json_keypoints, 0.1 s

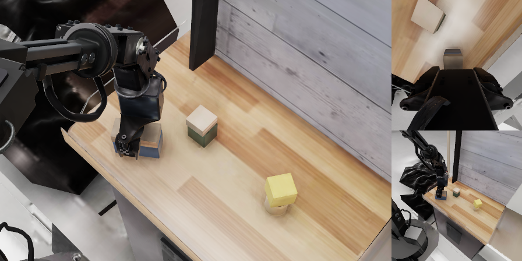R 231 91 52, -3 -2 -100, -84 -54 3, 50. Camera 19 -194 633, 39 34 -86, 66 -75 0
{"arm": {"points": [234.0, 93.4, 171.8, 260.3, 110.3, 50.8, 201.2, 72.5, 53.0]}}

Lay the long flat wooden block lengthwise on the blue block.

{"arm": {"points": [234.1, 93.9, 209.9, 263.0, 112.5, 89.6, 203.8, 74.0, 90.2]}}
